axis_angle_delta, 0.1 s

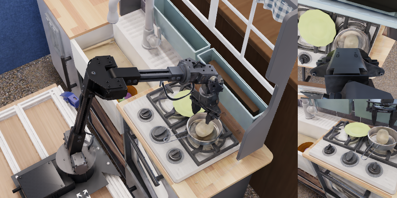R 341 -69 99, -2 -2 -100, 22 -98 1, 40. Camera -148 -586 1102, 31 51 -80, 85 -53 0

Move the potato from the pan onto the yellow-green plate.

position: 0.2 -0.8 -0.7; rotation: 0.54 -0.32 -0.78 1.7; gripper: 3.9
